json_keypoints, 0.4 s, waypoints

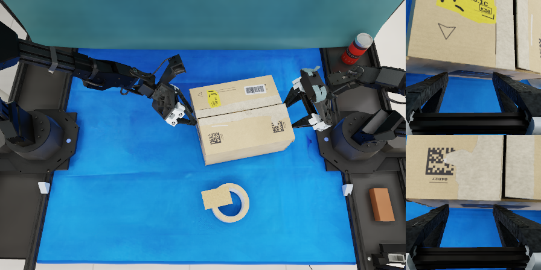R 47 -258 93, -19 64 -74, 97 25 -3, 56. L 57 19 85, -20 -74 -64, -83 -22 51, 55. Camera -264 -12 788, 35 0 -94, 0 -100 0
{"right": {"points": [69.8, -334.9, 182.4, 10.6, -267.3, 94.4, 83.8, -248.5, 92.0]}, "left": {"points": [80.8, 108.0, 162.1, 25.4, 11.2, 104.1, 87.8, 27.5, 65.7]}}

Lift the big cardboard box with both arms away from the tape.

{"right": {"points": [72.0, -329.9, 217.3, 14.5, -260.0, 129.9, 87.5, -240.6, 130.0]}, "left": {"points": [83.9, 101.4, 198.3, 29.2, 3.5, 141.6, 90.8, 20.6, 102.2]}}
